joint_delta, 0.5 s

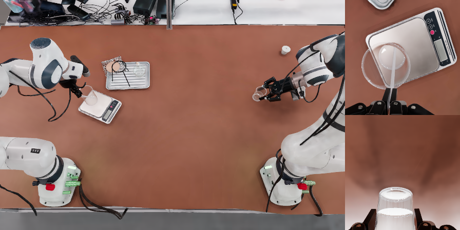R joints -10 25 -10 -134 60 117 20, 426 -507 40, -1 77 -64, -100 -1 1, 55. L joints -4 -21 -10 -160 -4 140 37, 352 454 160, 0 0 -100, -73 -69 0, 5. Camera -212 -13 1105, 43 0 -90, 0 -100 0

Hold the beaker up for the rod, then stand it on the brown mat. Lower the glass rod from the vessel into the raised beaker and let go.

R507464497485491494522460 L500465507509499454509495
